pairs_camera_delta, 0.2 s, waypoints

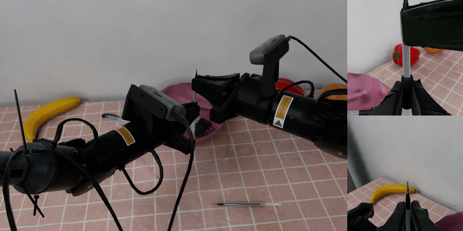R 47 -54 499, -80 -33 51, 60 -45 66, 4. L 32 -9 531, 76 -37 53, 65 45 -61, 9. Camera 557, -7 -70 -71

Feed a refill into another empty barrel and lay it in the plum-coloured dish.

R: position x=-2 y=+14 z=+8 rotation rx=+0.8 ry=-1.5 rz=+1.3 grip=-4 | L: position x=+0 y=+2 z=+2 rotation rx=-0.4 ry=-0.4 rz=-0.2 grip=-4
